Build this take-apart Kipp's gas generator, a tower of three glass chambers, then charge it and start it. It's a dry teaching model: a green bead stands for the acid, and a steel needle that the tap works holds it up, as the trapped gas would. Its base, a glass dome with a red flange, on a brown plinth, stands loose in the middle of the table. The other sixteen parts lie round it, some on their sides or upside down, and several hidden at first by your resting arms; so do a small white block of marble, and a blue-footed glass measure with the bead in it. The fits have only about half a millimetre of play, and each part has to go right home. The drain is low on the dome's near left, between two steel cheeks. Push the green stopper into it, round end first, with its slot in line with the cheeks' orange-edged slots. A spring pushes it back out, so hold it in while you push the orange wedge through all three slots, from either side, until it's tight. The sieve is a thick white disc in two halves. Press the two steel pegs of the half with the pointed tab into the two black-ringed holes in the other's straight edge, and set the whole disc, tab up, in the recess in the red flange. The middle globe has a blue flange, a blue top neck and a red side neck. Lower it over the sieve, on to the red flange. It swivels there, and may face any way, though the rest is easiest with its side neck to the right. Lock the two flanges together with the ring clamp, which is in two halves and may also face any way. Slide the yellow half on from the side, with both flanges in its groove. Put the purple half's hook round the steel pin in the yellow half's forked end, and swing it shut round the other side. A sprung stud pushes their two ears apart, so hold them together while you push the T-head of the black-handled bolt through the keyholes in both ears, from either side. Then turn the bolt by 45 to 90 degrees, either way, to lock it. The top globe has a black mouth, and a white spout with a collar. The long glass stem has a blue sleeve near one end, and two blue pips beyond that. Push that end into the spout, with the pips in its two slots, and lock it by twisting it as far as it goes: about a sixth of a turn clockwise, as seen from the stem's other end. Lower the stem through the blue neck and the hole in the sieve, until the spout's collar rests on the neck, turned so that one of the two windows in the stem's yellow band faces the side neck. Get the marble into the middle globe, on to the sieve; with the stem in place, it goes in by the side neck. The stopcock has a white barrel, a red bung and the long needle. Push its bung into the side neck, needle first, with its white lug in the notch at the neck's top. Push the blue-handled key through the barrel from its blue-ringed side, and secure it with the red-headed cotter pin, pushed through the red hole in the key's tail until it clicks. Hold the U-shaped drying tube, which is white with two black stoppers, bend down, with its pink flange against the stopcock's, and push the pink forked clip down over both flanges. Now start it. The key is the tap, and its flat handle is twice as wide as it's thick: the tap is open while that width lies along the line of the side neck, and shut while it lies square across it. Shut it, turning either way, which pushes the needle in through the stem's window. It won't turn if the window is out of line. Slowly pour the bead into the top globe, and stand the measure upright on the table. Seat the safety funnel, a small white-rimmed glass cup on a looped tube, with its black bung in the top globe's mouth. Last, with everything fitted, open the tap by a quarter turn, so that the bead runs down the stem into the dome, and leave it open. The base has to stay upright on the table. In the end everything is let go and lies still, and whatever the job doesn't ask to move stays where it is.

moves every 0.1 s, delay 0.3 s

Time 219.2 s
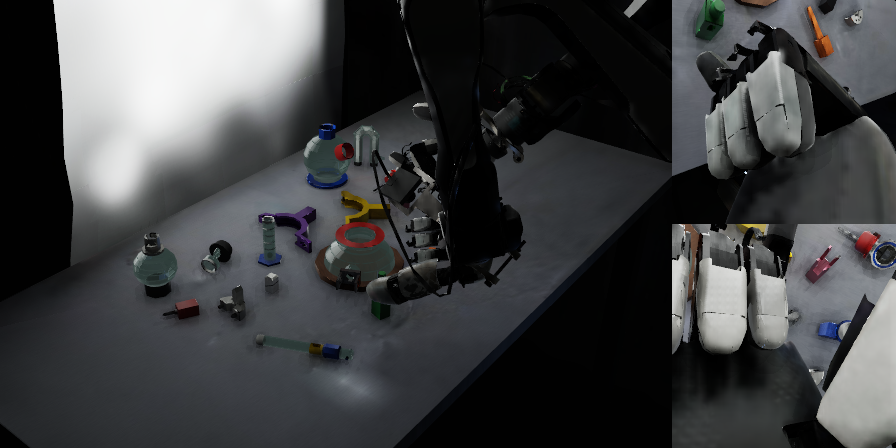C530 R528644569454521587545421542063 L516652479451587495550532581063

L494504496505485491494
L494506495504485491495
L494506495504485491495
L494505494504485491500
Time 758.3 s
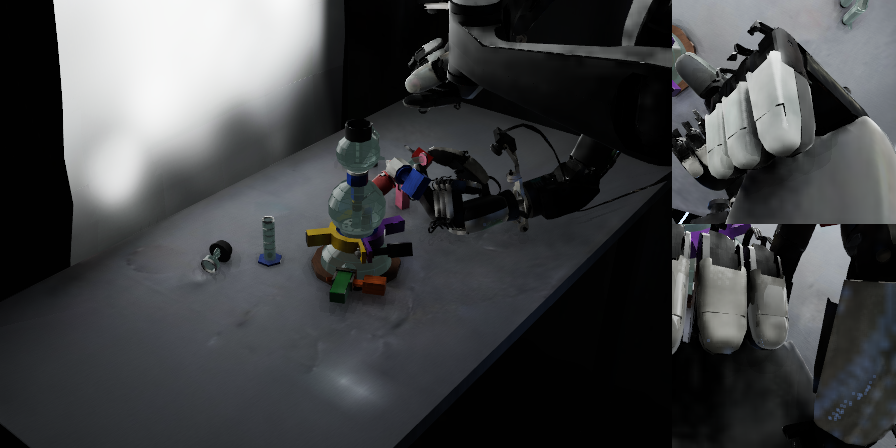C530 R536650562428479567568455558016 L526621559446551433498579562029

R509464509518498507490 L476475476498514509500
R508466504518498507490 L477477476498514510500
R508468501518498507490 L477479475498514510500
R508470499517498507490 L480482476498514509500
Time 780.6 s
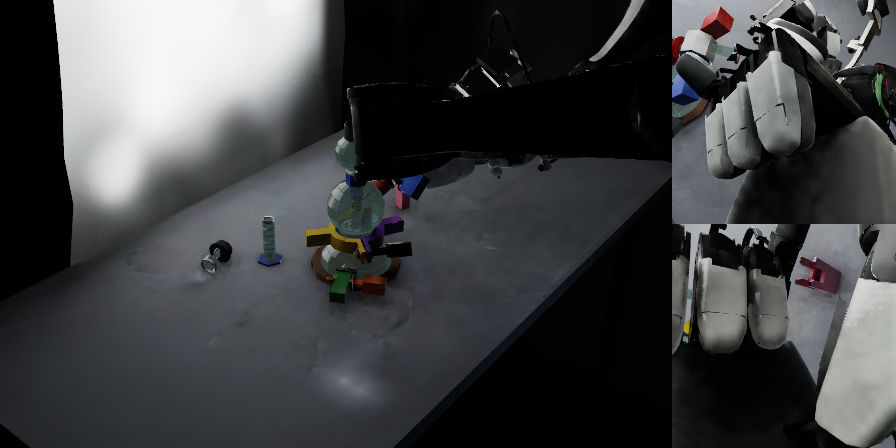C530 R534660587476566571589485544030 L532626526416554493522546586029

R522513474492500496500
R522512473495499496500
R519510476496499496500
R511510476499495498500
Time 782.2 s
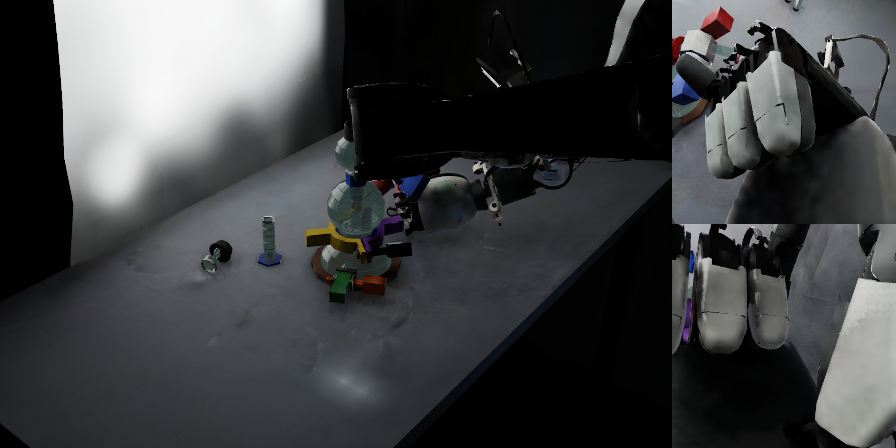C530 R531674574472571565589493545030 L532626526416554493522546586029

R497504503499500501500
R497505504
R498505505
R498505504
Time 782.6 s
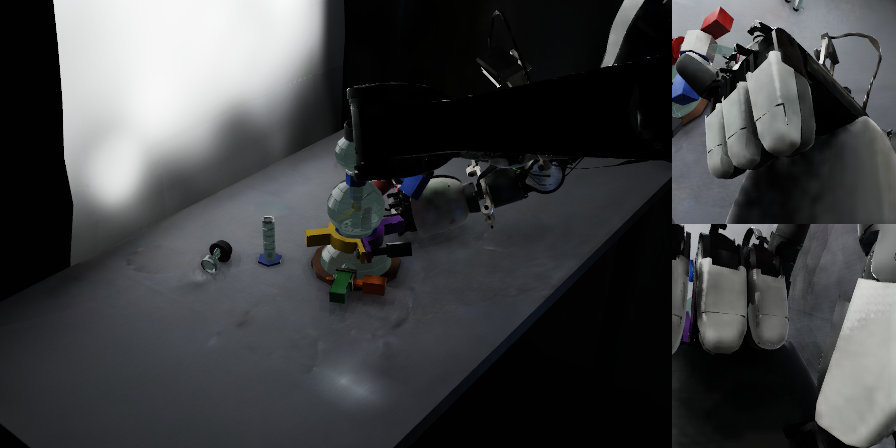C530 R529676575472571564589495545030 L532626526416554493522546586029

R499504502500501499468
R499502501500501499468
R499500500500500500483
R499500500500500500490
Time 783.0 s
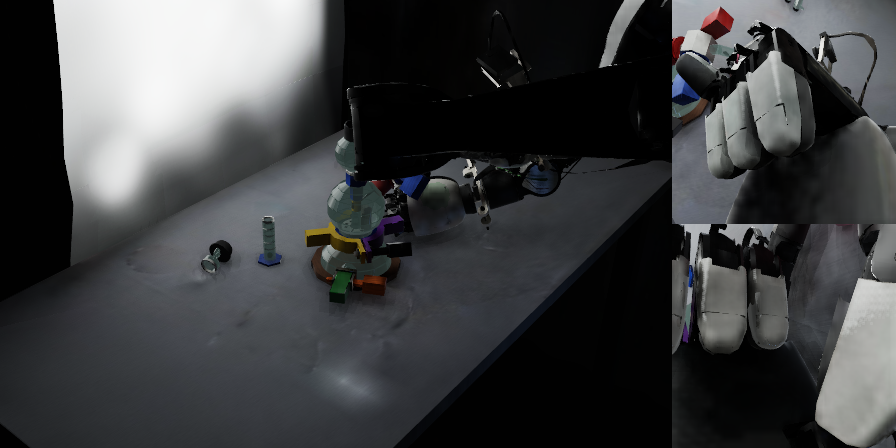C530 R528677577472571565590495544021 L532626526416554493522546586029

R500500500500500500490
R500500499500500500490
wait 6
R501490506499502502490 L496497502501500499500
R502480512499505505490 L492493503
R506480517497508507490 L482484506504498498500
R510481523497510509490 L474475510507497498500
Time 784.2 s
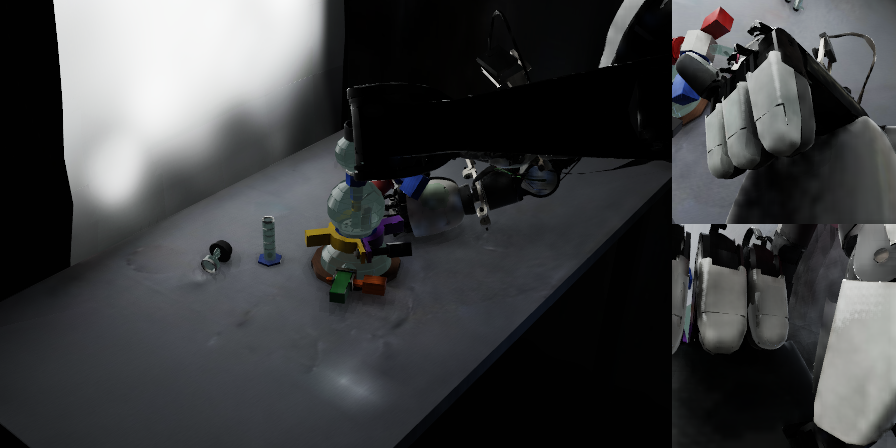C530 R529677577472571565590495544014 L532626526417555493522546586029

R509488518498507506490 L477479507506497499500
R510491513496507507490 L486489503503498500500
R513492513492509510490 L495497500
R515492510490510511490
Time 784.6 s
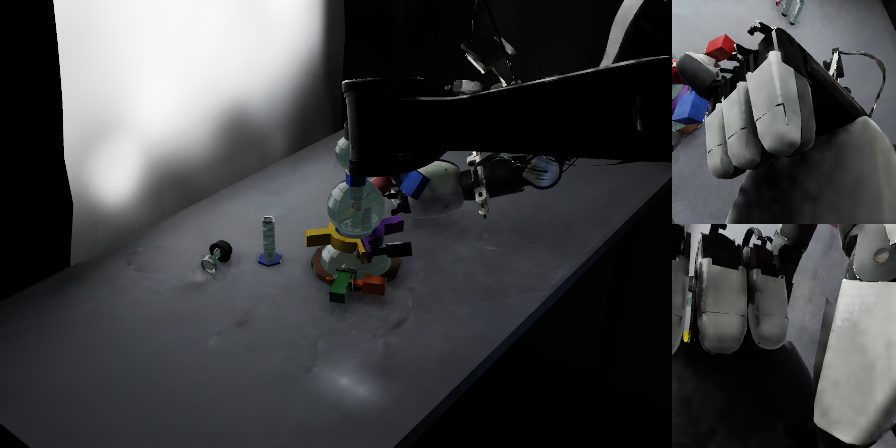C530 R531670583472571565594506534014 L526620529418558494522539589029

R515491509490510510490
R514493503488509509490
R513495498487508509490
R513496494487508508490
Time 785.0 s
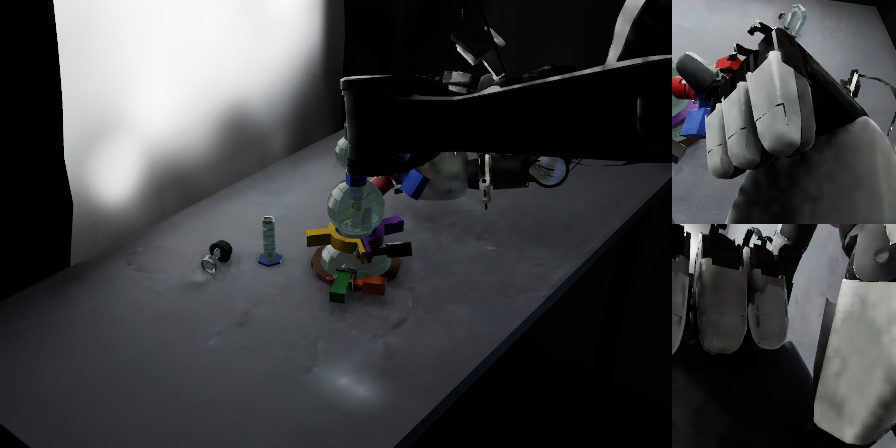C530 R535669586470576558595523519014 L525619529419558494521539589029

R513497491486507507490
R512499487485506506490
R511499485485506506490
R510500482484506505490
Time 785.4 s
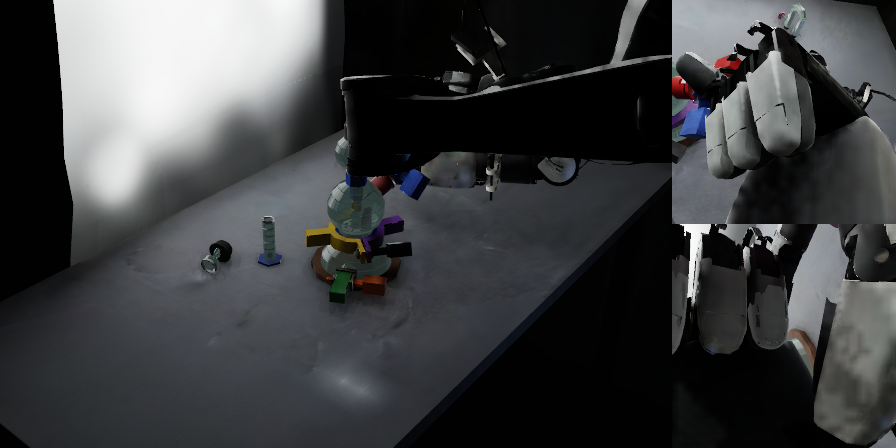C530 R540668584467583545593536503014 L525619529419558494521539589029

R510500479483505505490
R509499477483504505490
R508497477484504504490
R508498475484504503490
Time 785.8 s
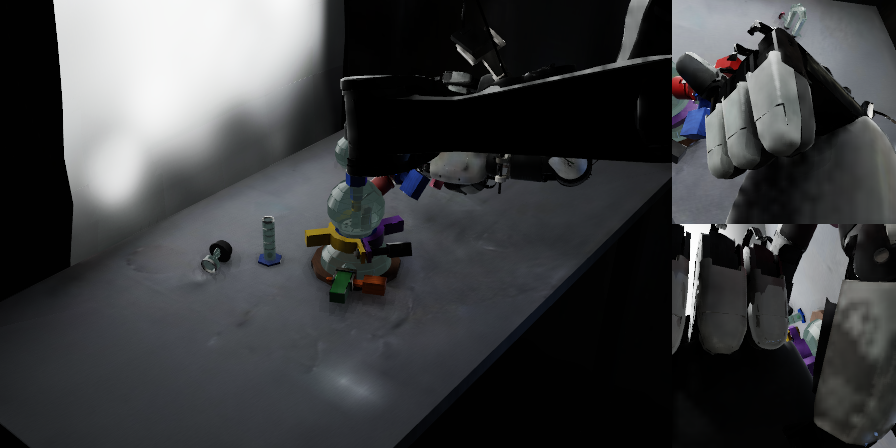C530 R544669577464589527590541486014 L525619529419558494521540589029

R508499473483504503490
R507499471482504503490
R507499471482503502490
R507498470483503502490
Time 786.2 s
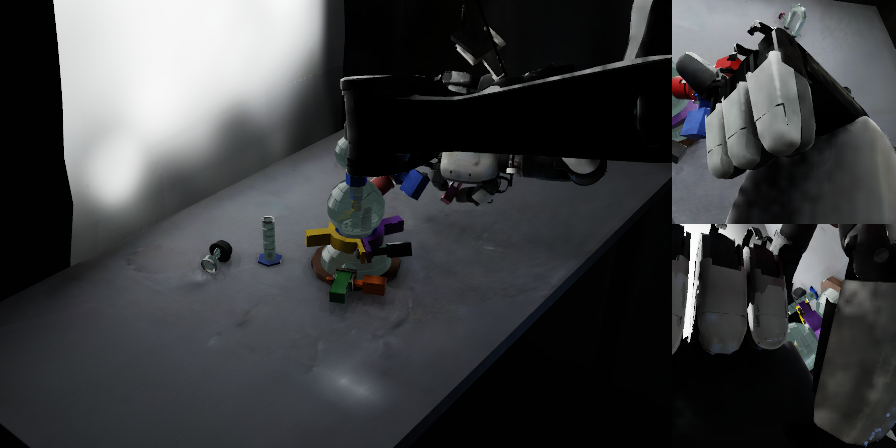C530 R548670567461592507587540471014 L525619529419558494521540589029

R507498470483503501490
R507499468482503501490
R507499467482503500490
R506499467483502500490
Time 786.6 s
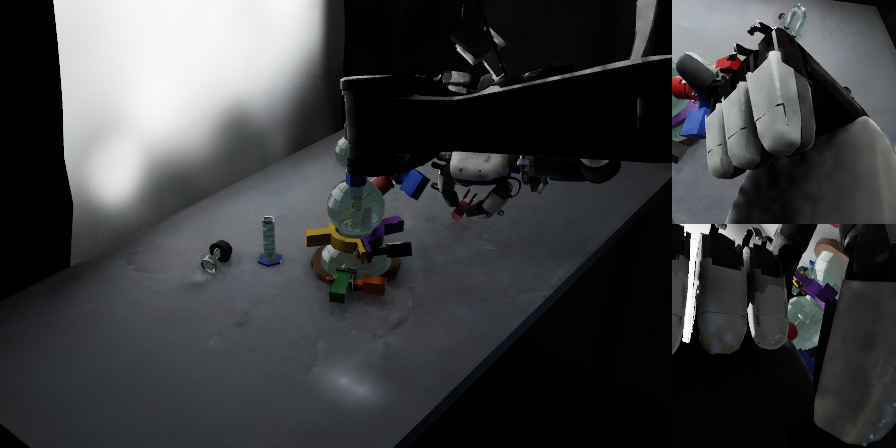C530 R551671555458590486585533458014 L525619529419558494521540589029

R505498467483502500490
R505499467482503499490
R505500468483503499490
R502500479489501499490
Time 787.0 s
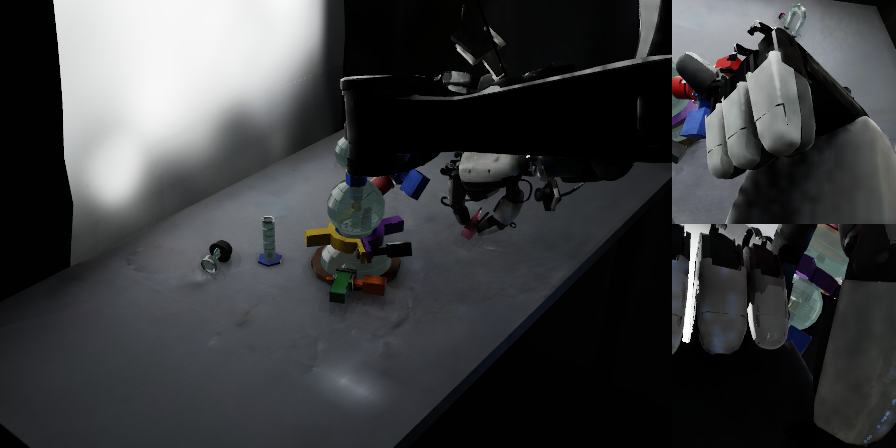C530 R553671542457584466582521447014 L525619529419558494521540589029

R501502483491501499490
R500504483490502499490
R501504484491501499490
R500506488493501499490
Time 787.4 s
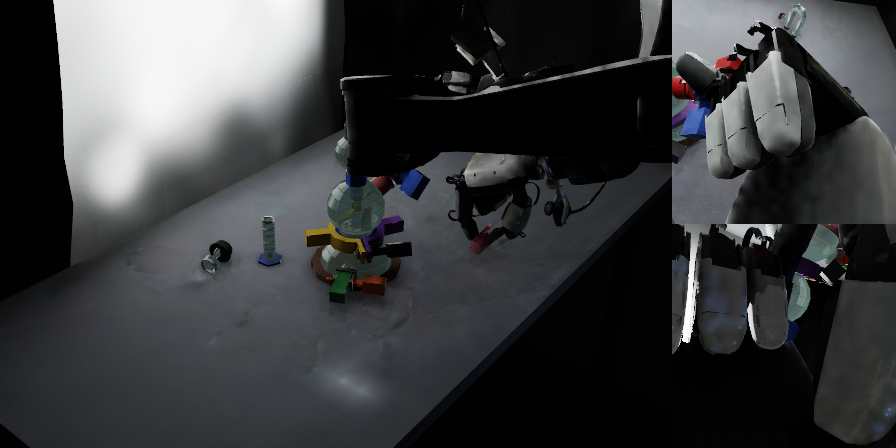C530 R554671534457577453580510441014 L525619529419558494521540589029

R500508493496501499490
R500509495497501499490
R500508497497500500490
R501508499
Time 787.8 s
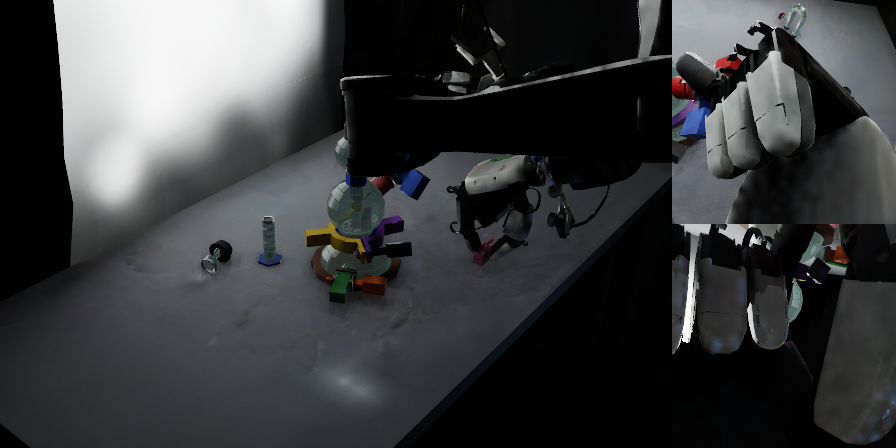C530 R554673528456572446579502439014 L525619529419558494521540589029

R501508501
R500508501
R500507500500501500490
R500504500
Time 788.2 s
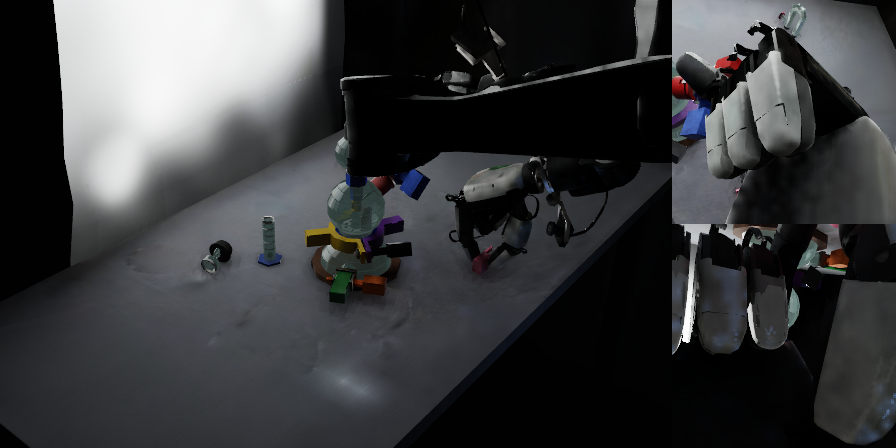C530 R554676527456571444579501439014 L525619529419558494521540589029

R501502500
hold
hold
R500501501500500500524
